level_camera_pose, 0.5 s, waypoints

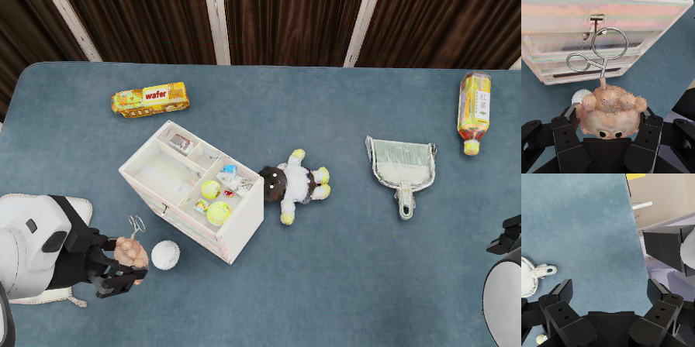R 322 567 72, 0 100 -4, -30 -4 -95, 85. L -220 654 122, 50 84 19, 68 -25 -69, 61. Camera 855, 0 92 38, 100 0 0
R581642268500600496470496405085 L445663280550584519568475431061

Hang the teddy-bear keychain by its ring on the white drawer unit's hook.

L449672284550584520568476431021
